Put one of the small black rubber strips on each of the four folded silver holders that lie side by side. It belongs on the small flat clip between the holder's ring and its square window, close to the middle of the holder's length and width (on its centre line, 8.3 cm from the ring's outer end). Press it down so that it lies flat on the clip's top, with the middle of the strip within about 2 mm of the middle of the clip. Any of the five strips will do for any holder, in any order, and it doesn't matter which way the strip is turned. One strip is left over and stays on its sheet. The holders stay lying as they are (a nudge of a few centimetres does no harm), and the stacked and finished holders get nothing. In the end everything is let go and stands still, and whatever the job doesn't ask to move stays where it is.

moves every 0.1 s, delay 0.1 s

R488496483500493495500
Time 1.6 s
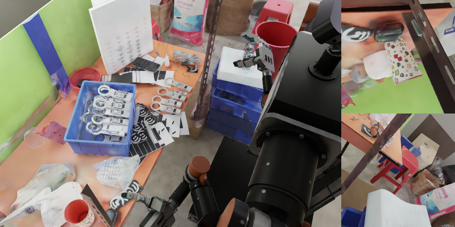C554 R593722513430562535455500411141e672716478 L459719313416533542467530410145e532716287

R476492466500487489500
R472490461499485488494
R472490461499484489494e504499493
R472490462499484489500e503499492
R474491463499485488500
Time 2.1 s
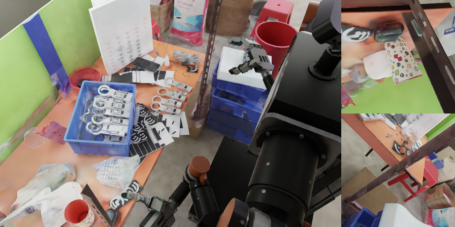C554 R579718494440578516482506402133e672716477 L459719313416533542467530410145e532716287

R472490461499485489495
R472490461499485489495
R472490461499484489495
R472489461499484489500
R472489461499485489500
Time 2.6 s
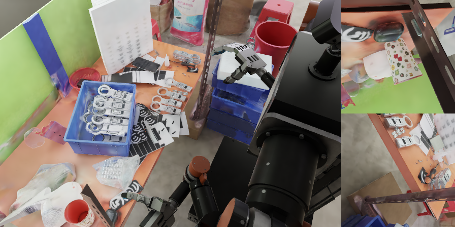C554 R564713473457590500513506401126e667716472 L459719313416533542467530410145e532716287

R472489461499485489500
R471489461499485489494
R471489461499485489494
R467500465501484493500
R463511469502482497500
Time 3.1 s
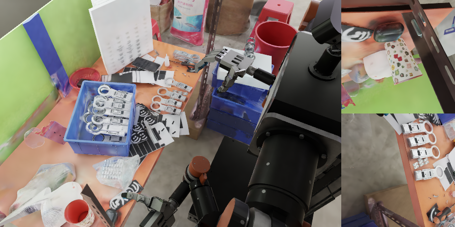C554 R548711452478597490542500409118e654717466 L459719313416533542467530410145e532716287

R463517472504482496494
R462517472505483496494
R462516471505482497500e462496521
R462516472504482497500e459493524
R462516472505482496495
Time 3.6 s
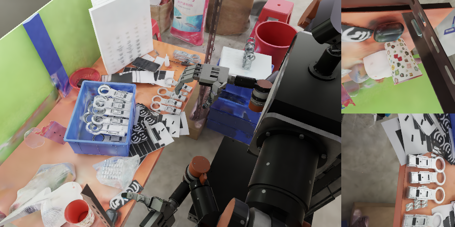C554 R528721436489599492571502430111e637716473 L459719313416533542467530410145e532716287

R461516472505482496495
R461516472504483497495
R462516472505483497500
R462516471505482496495e450472513
R461516472505482496500e448466509
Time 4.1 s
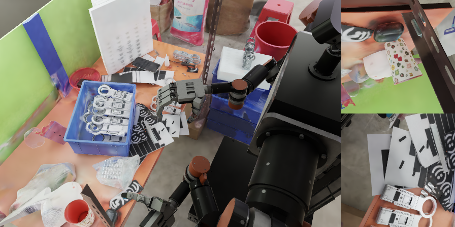C554 R508731419499600496591499458100e618708479 L459719313416533542467530410145e532716287

R476508487504490499500
R493500499
hold
hold
R501503502503492500460
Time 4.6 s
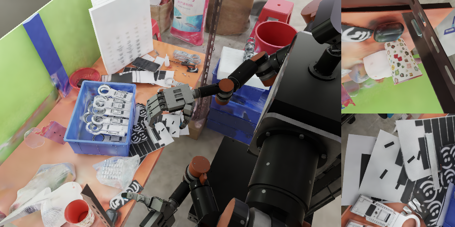C554 R502733416500600500594500466098e607701482 L459719313416533542467530410145e532716287

R502507505505484499460
R501509509505483499506
R501509510505483499500
R501510511506483499500e454431545
R500511513507482500500e442406541
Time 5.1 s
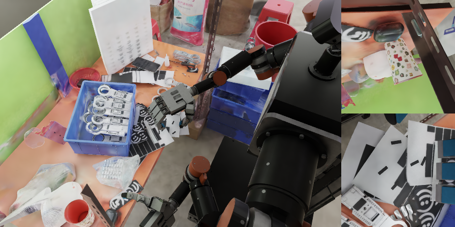C554 R503735416502600504600499492055e601693491 L459719313416533542467530410145e532716287

R501514516507485500500e455422528
R502518522508483498500e466435514
R502515522508483498500e480460502
R501511517508484499500e489479497
R500509513507486500494e493490493
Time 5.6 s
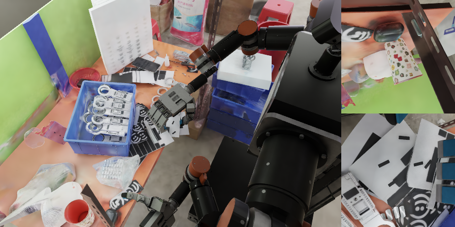C554 R505740420501599512599497516055e588672497 L459719313416533542467530410145e532716287

R499506509505488500494
R500505505504490500500
R500504503503492500500
R500503502502493500500
R501504502502493499500
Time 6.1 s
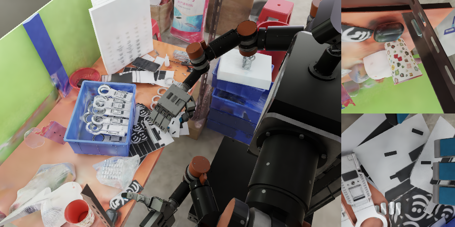C554 R505743422498598517594496534047e586670492 L459719313416533542467530410145e532716287

R501503503503494499500
R501502503503495499500
R501502502503495499500
R500502501503496500500
R500501501502497500500
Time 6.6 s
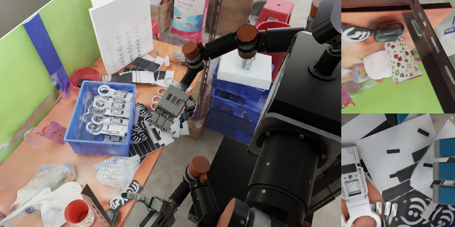C554 R505744423497598520590494543047e584670484 L459719313416533542467530410145e532716287

R501501501502497499500
R501502501502497499500
R501503501501496500500
R501503501501496500500
R500503500501496500500
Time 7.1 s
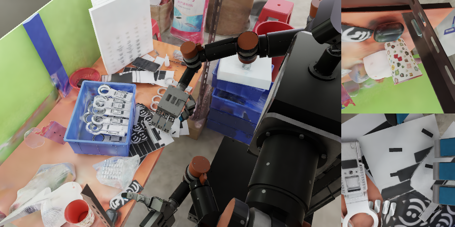C554 R506745424496597522587493549047e584672475 L459719313416533542467530410145e532716287

R500503502501496499500
R499504504502495499500
R499504505502495499500
R499504504502495499500e505527495
R500504504502496500500e506529505
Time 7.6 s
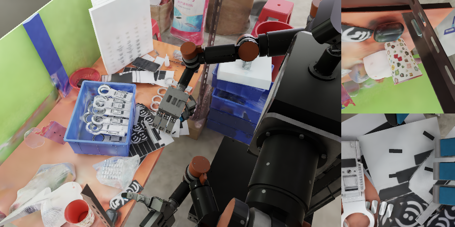C554 R506745424495597522585492552048e584676471 L459719313416533542467530410145e532716287

R501505502502494499500e505522509
R503505501502495499500e503512507
R501504503502497499500
hold
hold
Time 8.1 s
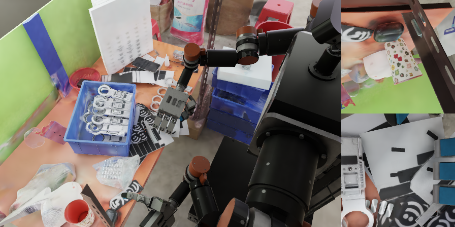C554 R506746425494597524583492555048e586683473 L459719313416533542467530410145e532716287

R501501501500500500500
R501501502
R501501502
R501501502
R501501502
R501501502
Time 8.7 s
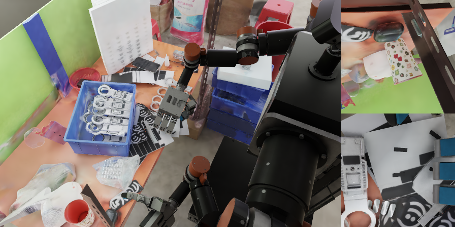C554 R507747426494597525583492555048e586684473 L459719313416533542467530410145e532716287

R502501502
R501502501e503505504
R500502500
R500503502
R500503500
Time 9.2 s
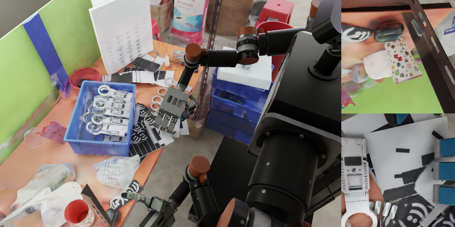C554 R507748426494597524583492555048e587685474 L459719313416533542467530410145e532716287

hold
hold
hold
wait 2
R501500500
R501501499
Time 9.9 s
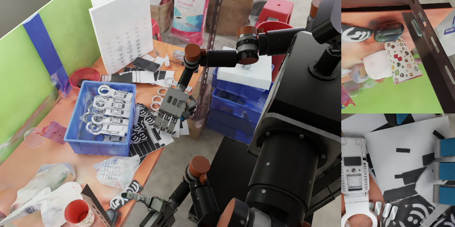C554 R507748426494597525583491555048e586684474 L459719313416533542467530410145e532716287

R501501499
hold
hold
hold
hold
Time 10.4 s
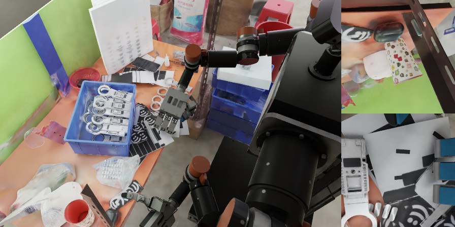C554 R507748426494597524583492555048e587685474 L459719313416533542467530410145e532716287

R501501499
R502501498
R502501498
R502501499
hold
hold
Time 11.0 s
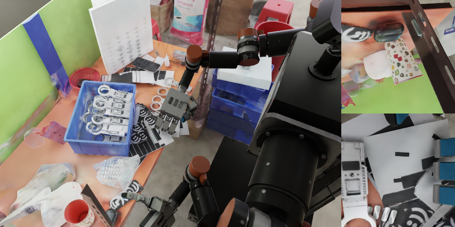C554 R508749425494597524583492555048e588686474 L459719313416533542467530410145e532716287

hold
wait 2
R499500500
R498501501
R498501501
R499501501
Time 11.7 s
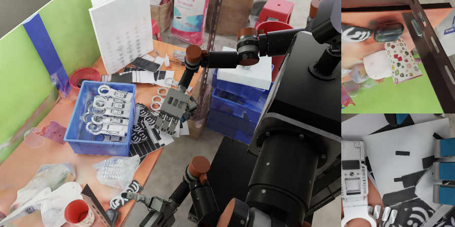C554 R508749425494597524583492555048e587686474 L459719313416533542467530410145e532716287

hold
hold
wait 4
R501500499
R502500498
R502501498
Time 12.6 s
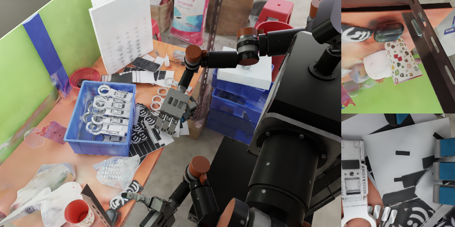C554 R508749425494597525583492555048e587686474 L459719313416533542467530410145e532716287

R502501498
R502500498
R502500499
hold
hold
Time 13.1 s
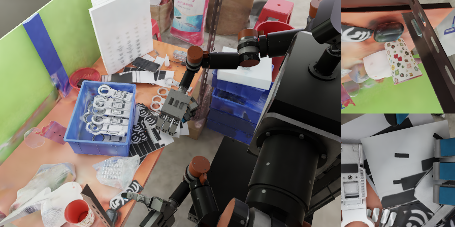C554 R509749425494597524583492555048e588687474 L459719313416533542467530410145e532716287

hold
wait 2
R499500498
R498499497
R498499498
R500500499
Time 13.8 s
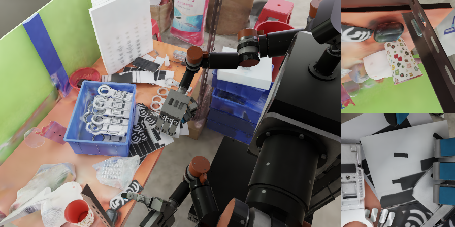C554 R508749424494597524583492555048e588687473 L459719313416533542467530410145e532716287

R501500499
R502500499
R502500498
R502501498
R502500499
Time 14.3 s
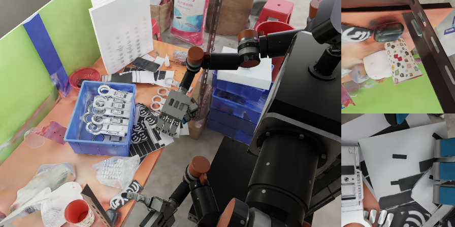C554 R509749423494597524583492555048e589688473 L459719313416533542467530410145e532716287

R502500499
R501500498
R501500498
R502501498e503505505
R502501499e503505505
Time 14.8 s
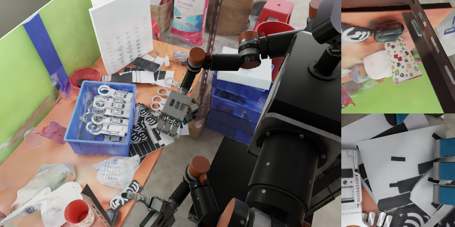C554 R510749422494597524583492555048e590690473 L459719313416533542467530410145e532716287

R502502500
hold
hold
hold
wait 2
R500497500
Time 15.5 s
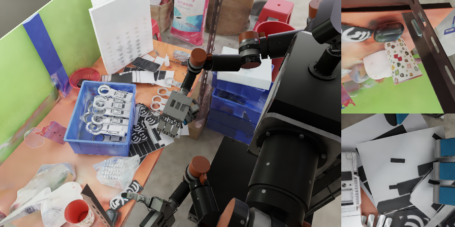C554 R510750422494597524583492555048e591691474 L459719313416533542467530410145e532716287

R500495500
R499497500
R498499500
R498499499
R498500499
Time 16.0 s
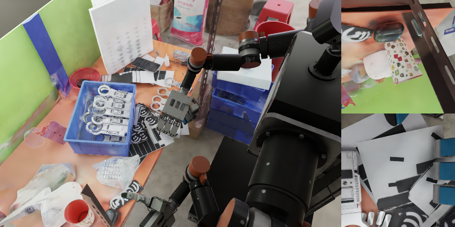C554 R510748422494597524583491555048e590690474 L459719313416533542467530410145e532716287

hold
hold
hold
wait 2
R501496498500506500500
R502492497499512501500
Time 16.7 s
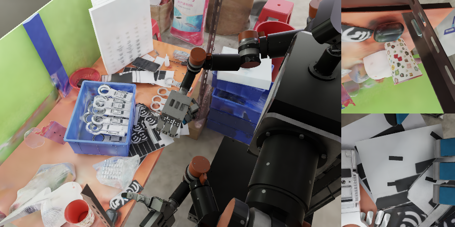C554 R509747421495597525585491551048e593693474 L459719313416533542467530410145e532716287

R504494497498513502500
R505496497499513501500
R505497497499513501500
R504498497499513502500
R504500497499513502500
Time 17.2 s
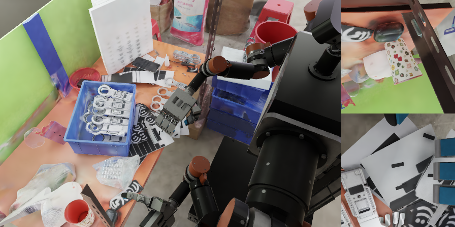C554 R511745420499597524596494528048e606706470 L459719313416533542467530410145e532716287

R505500496499513501500e522514490
R505501496498513501500e521512489
R504502497499512502500
R505503496499512501500
R504503496499511500500
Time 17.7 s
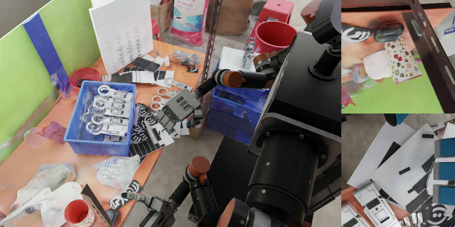C554 R513745419501598521600497506048e617712463 L459719313416533542467530410145e532716287

R503503496499508500500e511503489
R503502497499506500500e509503495
R502503500500505501500
R502503498499506501500
R502503498500505500500
